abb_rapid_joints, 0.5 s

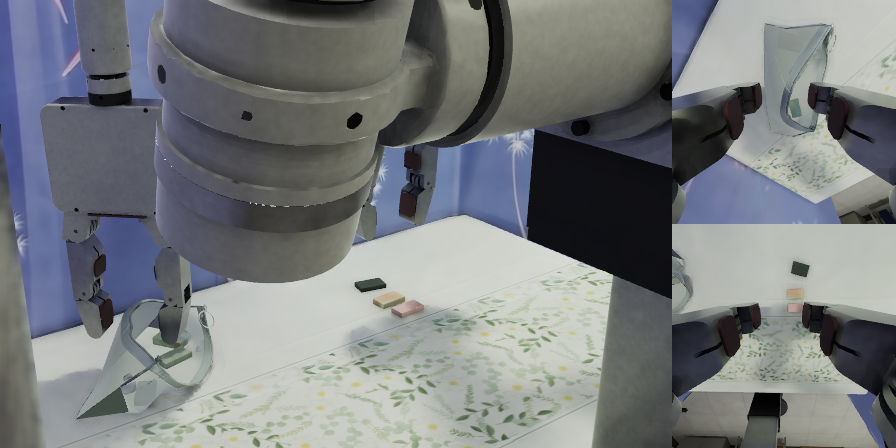R joints 15 99 149 62 118 -68 -119, 518 -83 145, 4 0 -100, -1 -100 0, 75. L joints 163 -112 -69 -44 150 67 44, 577 261 66, 0 -1 -100, -74 -67 1, 84. Camera -342 628 582, 75 -55 -37, -59 -81 0
T_ROB_R: MoveAbsJ [14.5,99.3,148.7,62.0,118.2,-67.6,-119.0], vmax, fine, tool0;
T_ROB_R: g_MoveTo 75.2;
T_ROB_L: MoveAbsJ [163.0,-111.9,-68.9,-43.6,150.0,67.4,43.9], vmax, fine, tool0;
T_ROB_L: g_MoveTo 83.7;

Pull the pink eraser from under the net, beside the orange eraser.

T_ROB_R: g_MoveTo 75.0;
T_ROB_L: MoveAbsJ [163.1,-113.0,-69.1,-44.7,149.6,66.8,43.2], vmax, fine, tool0;
T_ROB_L: g_MoveTo 70.6;
